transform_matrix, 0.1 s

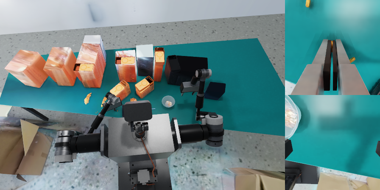R 391 -411 205, -1 1 -100, 1 -100 -1, 82. L 394 214 12, 0 0 -100, 33 -94 0, 1. Camera -191 -9 1401, 46 -3 -89, -9 -100 -2
right matrix: 1.000 0.007 -0.006 0.391 0.007 -1.000 0.014 -0.411 -0.006 -0.014 -1.000 0.205; gripper: 0.082
left matrix: 0.945 0.328 0.000 0.394 0.328 -0.945 0.001 0.214 0.001 -0.001 -1.000 0.012; gripper: 0.001

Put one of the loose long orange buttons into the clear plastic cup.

right matrix: 1.000 0.008 -0.006 0.389 0.008 -1.000 0.014 -0.409 -0.006 -0.014 -1.000 0.205
left matrix: 0.944 0.329 -0.003 0.393 0.329 -0.944 0.008 0.214 0.000 -0.008 -1.000 0.017; gripper: 0.000
